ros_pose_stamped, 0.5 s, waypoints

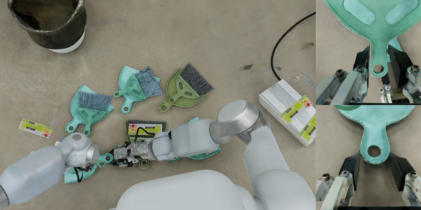R 283 172 18, 11 73 -68, 99 -13 3, 39. L 272 231 88, -3 2 -100, 89 -46 -4, 24. Camera 88 22 1473, 25 -5 -97, -20 -98 0
right_pose: {position: {x: 0.2828, y: 0.1716, z: 0.0184}, orientation: {x: -0.685, y: -0.609, z: -0.309, w: 0.255}}
right_gripper: {position: 0.0385}
left_pose: {position: {x: 0.2724, y: 0.2310, z: 0.0884}, orientation: {x: -0.854, y: -0.520, z: 0.009, w: 0.017}}
left_gripper: {position: 0.0237}

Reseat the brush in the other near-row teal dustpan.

right_pose: {position: {x: 0.2829, y: 0.1718, z: 0.0185}, orientation: {x: -0.685, y: -0.608, z: -0.310, w: 0.254}}
right_gripper: {position: 0.0000}
left_pose: {position: {x: 0.2891, y: 0.2174, z: 0.0575}, orientation: {x: -0.760, y: -0.649, z: 0.025, w: -0.004}}
left_gripper: {position: 0.0000}
